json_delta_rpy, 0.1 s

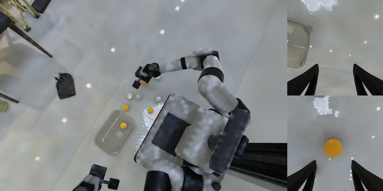R 406 -240 89, 1 1 -100, 100 -3 1, 52. L 300 367 279, 0 1 -100, -26 96 1, 53. Camera 193 118 1239, 13 -21 -97, -86 -51 0

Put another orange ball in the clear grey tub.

{"right": {"position": {"x": -0.1, "y": 1.0, "z": 0.3}}, "left": {"grip": 0.59}}
